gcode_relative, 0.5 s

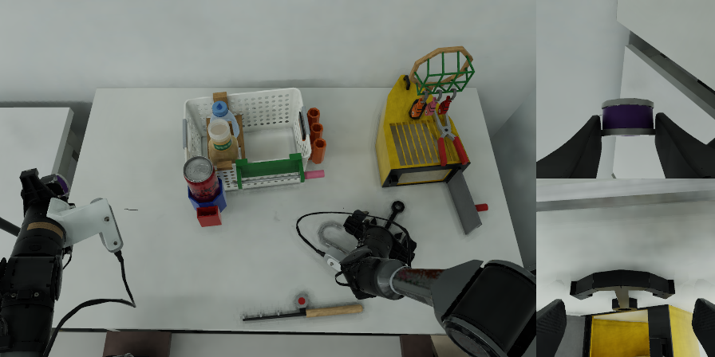R 296 -207 30, 61 -38 -69, 54 84 2, 86. L 273 383 257, 78 34 -53, -54 -8 -84, 36. Camera 3 14 854, 44 3 -90, 2 -100 -3

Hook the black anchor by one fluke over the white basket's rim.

T1 G91 G1 X-0.5 Y0.7 Z-6.8 A0.0 B0.0 C0.0 S87.3
T2 G91 G1 X0.0 Y0.0 Z0.0 A0.0 B0.0 C0.0 S24.5
